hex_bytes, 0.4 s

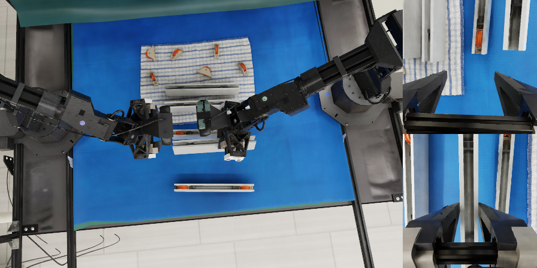R 46 846 163, -36 91 -19, -6 18 98, 21. L -125 846 198, 41 89 19, 7 18 -98, 59. Camera 959, -1 98 21, 100 1 0

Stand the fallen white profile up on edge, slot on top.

682788A2D6E27A7775FFF75883E7F06F47E0777002
